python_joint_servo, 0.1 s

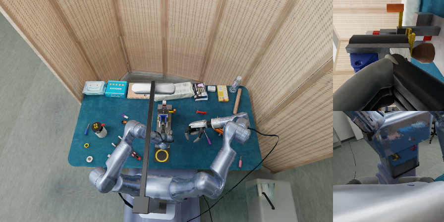R joints 70 -60 -30 -56 -131 91 98, 272 -180 272, -87 35 -34, 43 88 -20, 32, tips -10 101 120, -23 124 146, -29 85 92, -45 83 82, -60 78 70. L joints -120 -98 -5 -80 105 -44 60, 426 1 135, 96 27 0, 0 1 -100, 30, tips -2 93 115, 16 118 144, 19 65 66, 34 65 59, 50 71 53. Camera -83 -48 1322, 46 2 -89, 5 -100 0
right.servo_j([1.228, -1.052, -0.528, -0.983, -2.279, 1.594, 1.711])
right.gripper.move(0.032)
right.move_thumb(-0.010, 0.101, 0.120)
right.move_index(-0.023, 0.124, 0.146)
right.move_middle(-0.029, 0.085, 0.092)
right.move_ring(-0.045, 0.083, 0.082)
right.move_little(-0.060, 0.078, 0.070)
left.servo_j([-2.101, -1.718, -0.094, -1.391, 1.832, -0.760, 1.054])
left.gripper.move(0.030)
left.move_thumb(-0.002, 0.093, 0.115)
left.move_index(0.016, 0.118, 0.144)
left.move_middle(0.019, 0.065, 0.066)
left.move_ring(0.034, 0.065, 0.059)
left.move_little(0.050, 0.071, 0.053)

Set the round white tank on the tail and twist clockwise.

right.gripper.move(0.038)
right.move_thumb(-0.010, 0.101, 0.119)
left.servo_j([-2.125, -1.724, -0.102, -1.418, 1.838, -0.776, 1.009])
left.gripper.move(0.036)
left.move_thumb(-0.002, 0.093, 0.114)
